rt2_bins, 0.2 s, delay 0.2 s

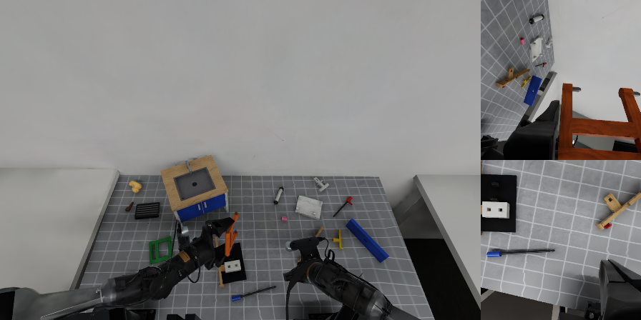R 146 -210 172, 33 8 -94, 21 -98 -1, 0. L 200 6 299, 63 -73 -27, 37 -3 93, 84. Camera -78 -27 965, 63 1 -78, 1 -100 0

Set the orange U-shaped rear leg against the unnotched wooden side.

0 128 128 128 128 128 128 255 127 129 128 126 130 127 146
